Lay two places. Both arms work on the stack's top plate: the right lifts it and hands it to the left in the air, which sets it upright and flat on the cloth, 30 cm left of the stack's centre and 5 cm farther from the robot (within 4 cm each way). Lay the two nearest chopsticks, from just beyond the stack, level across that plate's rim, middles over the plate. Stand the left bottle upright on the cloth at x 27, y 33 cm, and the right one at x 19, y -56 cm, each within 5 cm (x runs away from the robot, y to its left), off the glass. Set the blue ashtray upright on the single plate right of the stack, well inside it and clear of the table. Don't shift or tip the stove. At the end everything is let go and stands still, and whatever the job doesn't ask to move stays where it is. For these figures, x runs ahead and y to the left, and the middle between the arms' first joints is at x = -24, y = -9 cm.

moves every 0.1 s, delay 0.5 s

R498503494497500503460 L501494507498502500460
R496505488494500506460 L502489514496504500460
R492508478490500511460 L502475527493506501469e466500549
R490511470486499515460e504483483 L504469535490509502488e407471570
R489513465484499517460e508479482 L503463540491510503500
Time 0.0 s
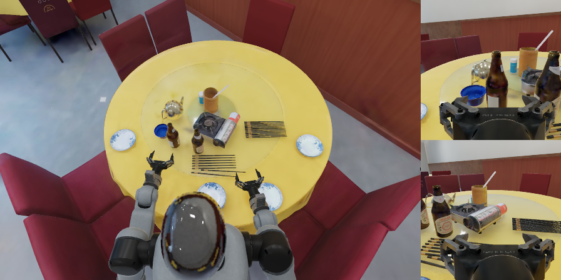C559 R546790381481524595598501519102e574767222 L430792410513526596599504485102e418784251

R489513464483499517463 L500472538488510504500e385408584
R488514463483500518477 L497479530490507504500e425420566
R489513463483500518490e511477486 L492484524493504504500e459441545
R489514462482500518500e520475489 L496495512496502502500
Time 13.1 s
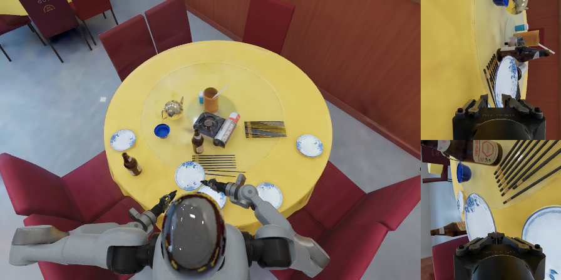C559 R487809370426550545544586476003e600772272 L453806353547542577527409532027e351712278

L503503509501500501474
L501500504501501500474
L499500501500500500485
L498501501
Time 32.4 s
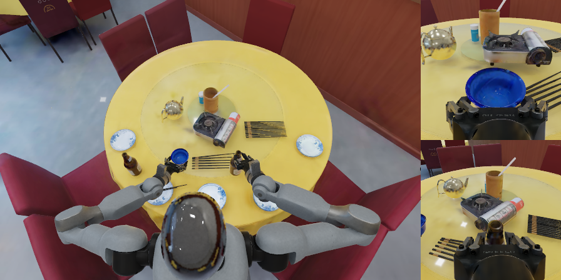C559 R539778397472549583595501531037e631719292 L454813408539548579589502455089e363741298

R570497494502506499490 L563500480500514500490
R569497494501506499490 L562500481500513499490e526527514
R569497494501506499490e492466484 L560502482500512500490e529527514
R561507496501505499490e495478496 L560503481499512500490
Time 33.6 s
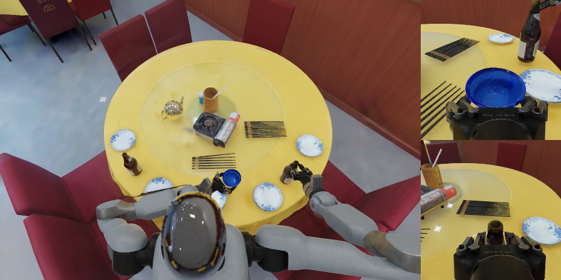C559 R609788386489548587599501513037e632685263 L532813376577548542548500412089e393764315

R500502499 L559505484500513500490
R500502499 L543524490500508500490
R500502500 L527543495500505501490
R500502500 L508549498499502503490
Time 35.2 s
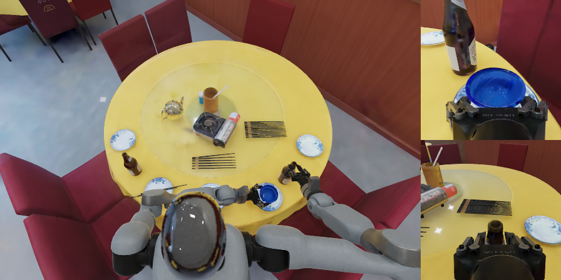C559 R609790388488546588599501513037e633688266 L578832363586549515517501401089e431770329

R500502499499500500524 L500500500500500500515
R500501500500500500521 L500500500500500500513
R499499501501500500508
hold
hold
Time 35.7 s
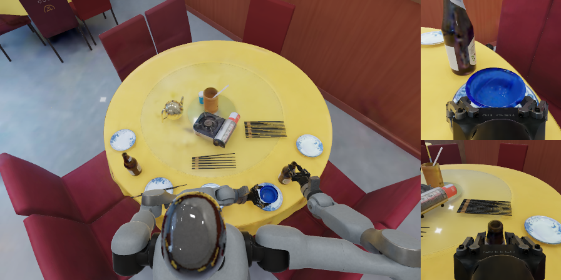C559 R609790388488547588599501513037e633688266 L578832362586549515517501401089e431770329

hold
hold
R500495493 L493493498
R501491486 L487486497
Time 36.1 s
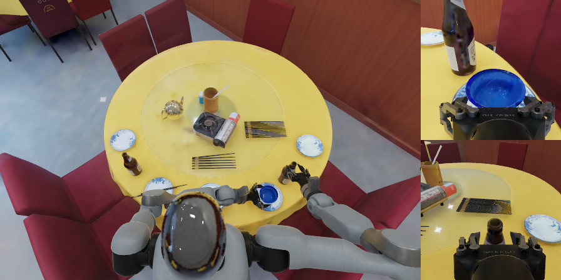C559 R609791387489547588599501513059e633688266 L578832362586548515517501401102e430770328

R504484474 L476474497
R504479466 L469464496
R505474466 L464456497
R503470470 L462452498
R502474480 L464454502
R501480488 L467458502
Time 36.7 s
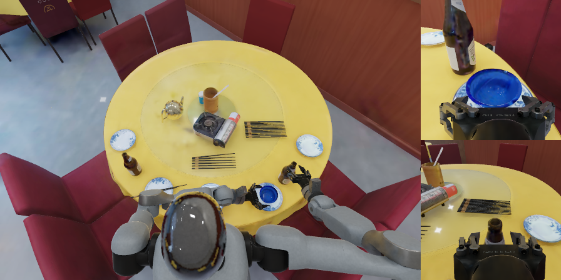C559 R609788384488546588599500513060e632684263 L574829361586549515516500401102e426769328

R500490494 L476469501
R500496498 L483478501
L492489500
L497496502e496493504
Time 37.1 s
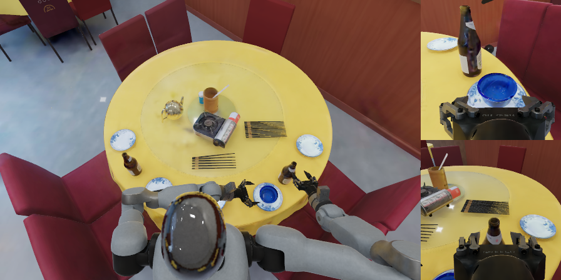C559 R611778371488547588599500513060e626670255 L559814361586549515517500401102e409764329

Le498495504
L498500502
L498501502
L499501502
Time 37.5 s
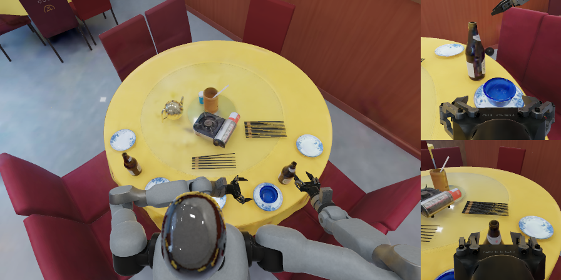C559 R611774369488547588599500513060e623665252 L550803362586549515517501401102e399758328

L499500501
hold
hold
hold
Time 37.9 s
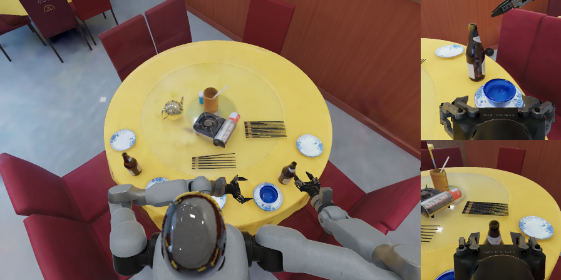C559 R611774369488547588599500513060e623665252 L549802362586548514516500401102e399757329

hold
hold
hold
hold
hold
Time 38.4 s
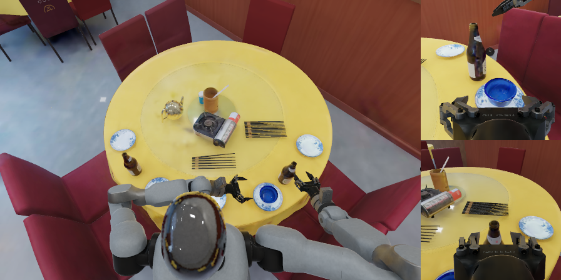C559 R611774369488547588599500513060e623665252 L549803362586549515517501401102e399757329

hold
hold
hold
hold
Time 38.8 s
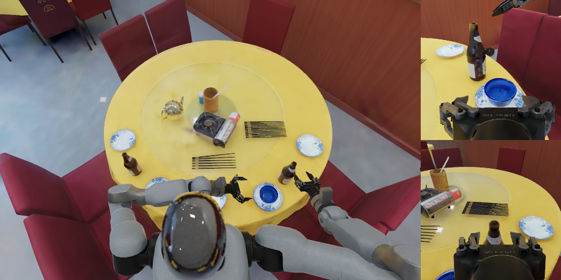C559 R611774369488547588599500513060e623665252 L549802362586549515517501401102e399757329

hold
hold
hold
hold
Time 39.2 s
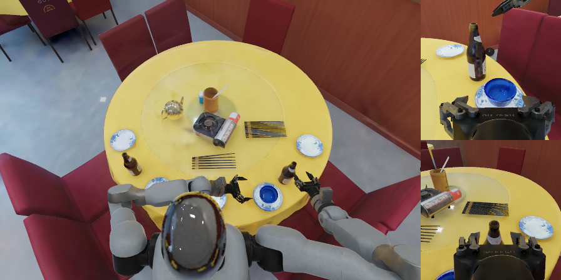C559 R611774369488547588599500513060e623665252 L549802362586549515517501401102e399757329

done
